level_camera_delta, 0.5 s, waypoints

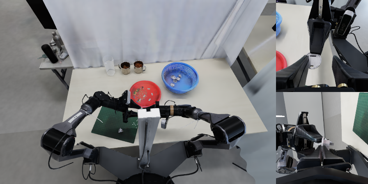R 37 726 335, -99 13 8, 12 99 -7, 2. L 0 718 328, 87 49 -6, -1 -10 -99, 44. Camera 972, 0 85 53, 100 0 0

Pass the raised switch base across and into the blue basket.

R539472524507538505498 L497505503501498503501
